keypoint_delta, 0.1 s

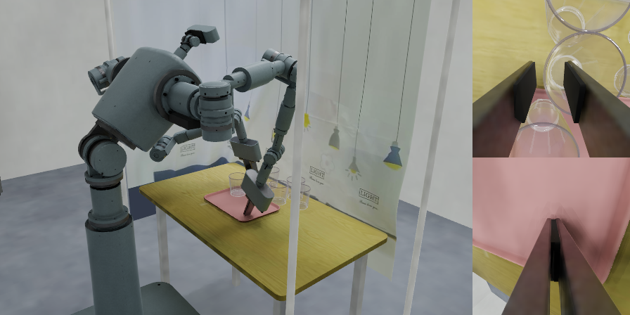R 47 849 1666, -26 90 35, 53 44 -73, 0. L 77 781 1928, 26 95 16, 69 -7 -72, 31. Camera 865, 0 34 94, 100 0 0

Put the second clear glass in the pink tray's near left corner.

L502506501479501522521497478
